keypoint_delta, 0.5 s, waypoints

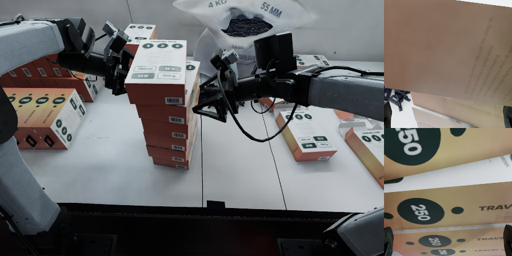R 31 313 382, -92 37 15, 19 8 98, 98. L -128 300 457, 94 32 10, 13 -9 -99, 98. Camera 552, 1 75 66, 100 -2 0

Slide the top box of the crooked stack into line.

R496438514498500508504497507 L469440489501512504499487514
